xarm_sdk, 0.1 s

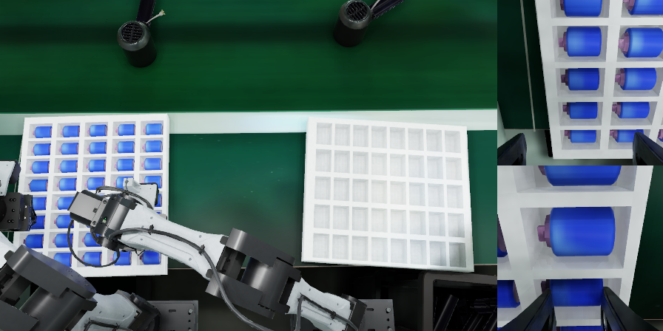R 167 197 44, 0 1 -100, 4 -100 -1, 33. L 195 444 121, 0 0 -100, 3 -100 0, 70. Camera 49 -9 1060, 26 0 -97, -1 -100 0
right.set_servo_cartesian([167.3, 197.3, 43.5, -179.7, -0.1, 2.5])
right.set_gripper_position(285)
left.set_servo_cartesian([195.0, 443.9, 120.9, -179.7, -0.1, 1.6])
left.set_gripper_position(610)

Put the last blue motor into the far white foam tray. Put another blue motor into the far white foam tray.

right.set_servo_cartesian([166.3, 196.2, 41.3, -179.9, 0.4, 2.4])
right.set_gripper_position(195)
left.set_servo_cartesian([195.0, 443.8, 120.9, -179.7, 0.0, 1.6])
